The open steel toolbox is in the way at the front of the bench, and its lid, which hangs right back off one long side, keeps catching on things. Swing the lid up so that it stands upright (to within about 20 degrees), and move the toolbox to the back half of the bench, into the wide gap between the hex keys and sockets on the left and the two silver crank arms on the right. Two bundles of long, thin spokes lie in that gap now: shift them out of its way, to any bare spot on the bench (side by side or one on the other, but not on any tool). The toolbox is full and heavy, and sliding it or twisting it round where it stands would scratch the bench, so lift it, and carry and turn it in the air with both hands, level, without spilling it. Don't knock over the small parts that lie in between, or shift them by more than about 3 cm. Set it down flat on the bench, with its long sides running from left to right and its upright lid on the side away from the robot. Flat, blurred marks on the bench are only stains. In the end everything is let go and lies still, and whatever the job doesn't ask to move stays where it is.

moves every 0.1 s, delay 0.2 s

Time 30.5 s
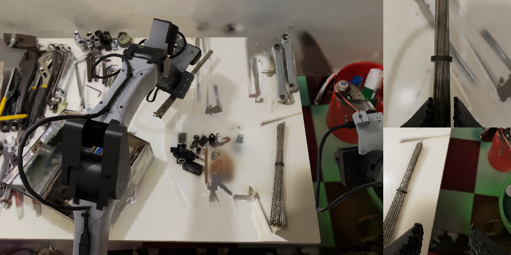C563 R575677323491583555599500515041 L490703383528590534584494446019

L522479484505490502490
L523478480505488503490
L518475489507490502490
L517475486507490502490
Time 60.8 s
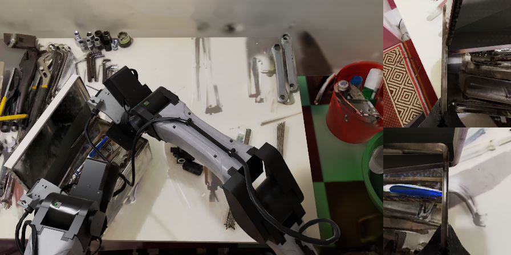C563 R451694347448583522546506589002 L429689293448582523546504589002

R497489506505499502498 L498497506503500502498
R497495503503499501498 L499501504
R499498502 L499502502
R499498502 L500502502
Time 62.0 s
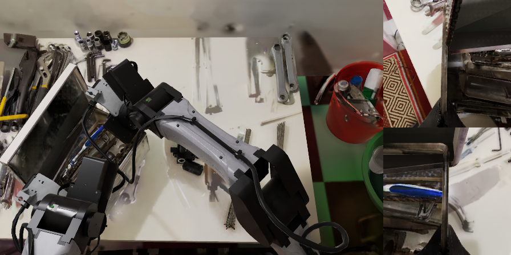C563 R450688350446579527547502588002 L428685296445579528547501588002

L500503498
R500488499 L501490497
R500475498 L501476497
R505466501499500499498 L503466500498501499498
R509464501497502499498 L505462502496502499498
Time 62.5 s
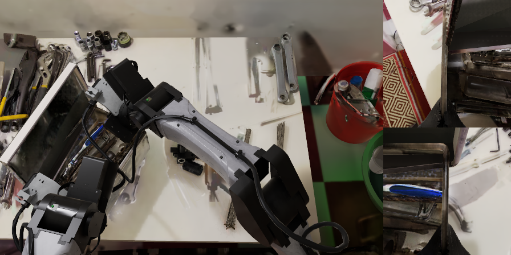C563 R451687350446579529547501588002 L428685297445578529547500588002

R521481506495506499498 L510475511495506499498
R532502508492510498498 L513492516492511498498
R530516503490510497498 L513504512491510498498
R534516504490512497498 L515505518492513498498
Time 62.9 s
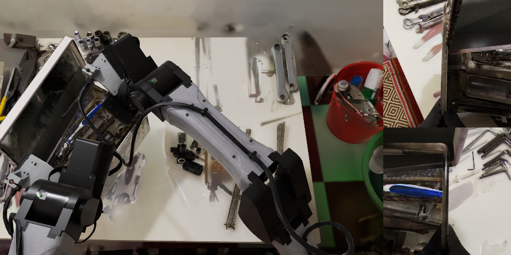C563 R453673355445576535550496587002 L429673302445576534549496587002

R539511508492514498498 L517502525493516498498
R538506508493514499498 L515498525494515499498
R541502511495516499498 L517497531496517500498
R542499514496516500498 L518496535497518501498
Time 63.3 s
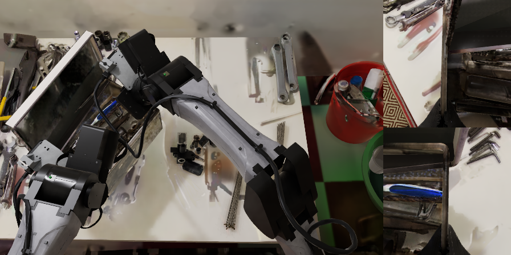C563 R461677360450579536557499582002 L433675309450579535557499582002

R536499511497514501498 L516496530497516501498
R538500512497515501498 L517496534497517501498
R539499512497516501498 L518496536498517501498
R534498510497514501498 L516496531498516501498
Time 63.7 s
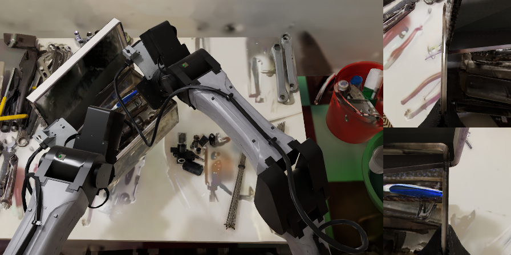C563 R472677367456580541567499574002 L437676320456580541567499574002

R536497511498515501498 L518496535498517501498
R538496511498516501498 L519495537498518501498
R534496509497515501498 L518495534498517501498
R536495511498516500498 L520496536499517500498
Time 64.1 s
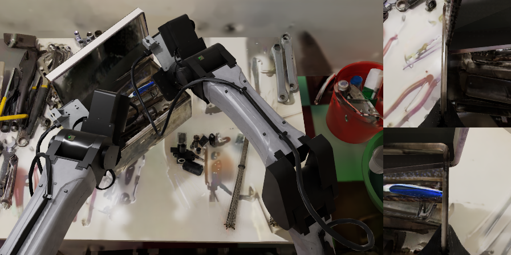C563 R482678373461580546576499566002 L441676331461580545575499566002

R536495511499516501498 L520496538499518501498
R532495509498515501498 L518495535499517501498
R533495510499516501498 L520495538499518501498
R533495511499516501498 L521496539499518501498
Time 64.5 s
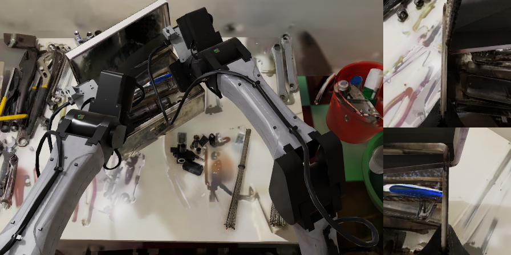C563 R492679379467580550583500555002 L446677342467581549583500556002

R530495510499515501498 L519496536499517501498
R530495511499515501498 L521496538500517500498
R530495513499514501498 L522496540500517500498
R528495513499513501498 L521496538500516500498
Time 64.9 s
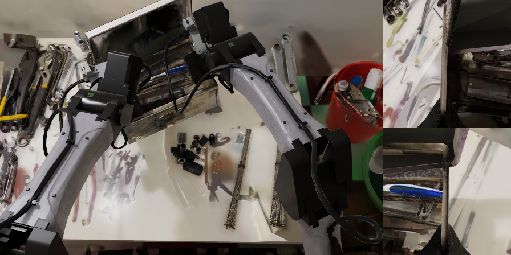C563 R501679383475580554590499543002 L451677353473581552590501545002

R527497514499513502498 L523497540500517499498
R527503513497513502498 L524500539499517500497
R524507510495512503498 L522503535498517500497
R524509510495513502498 L523505535497517499497
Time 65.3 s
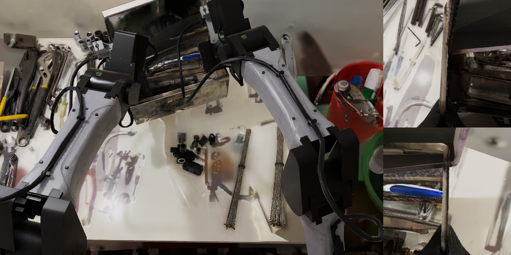C563 R511675389483578560595497531002 L457675366480580557594500533003

R524508509495513502498 L524505535497517499497
R522506509495513503498 L523503534498517500497
R522508508496513503498 L523505534498518500497
R522512505496515503498 L523508533497519500497
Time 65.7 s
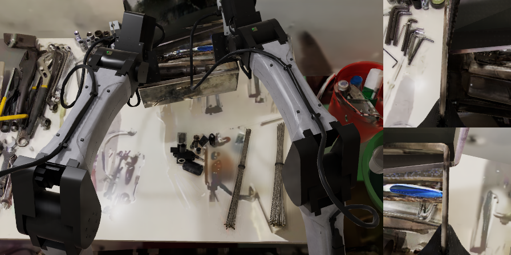C563 R519676395491579561598497518002 L463676379488580559598500521003

R517513501495513503498 L519509526497517500497
R513522502495509503498 L517520520497513499497
R510530503496506503498 L513529514497510499497
R506539502496505503498 L510536510498508500497
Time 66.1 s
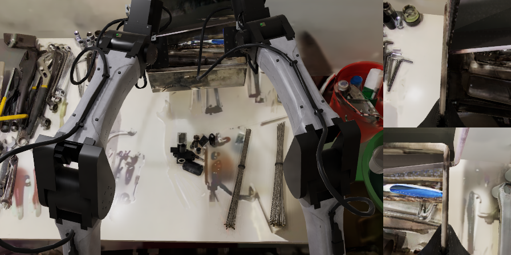C563 R527678399499578562600497506002 L469678390495580560600500509003

R502543501497504503498 L508540508499508500497
R500535501498502503498 L506534506500506499497
R499531501499502503498 L505530504501506499497
R499526501500502503498 L505525505501506499497
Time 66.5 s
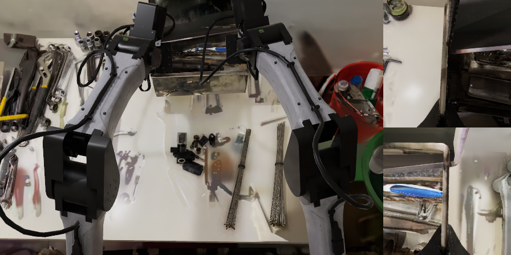C563 R529687399501580559600497503002 L470687392497582558600500506003

R498524502501502503498 L504523506502506499497
R498520501500502503498 L504517505502506500497
R498517501500501503498 L504515504502505499497
R499515501500502503498 L504514504502505499497
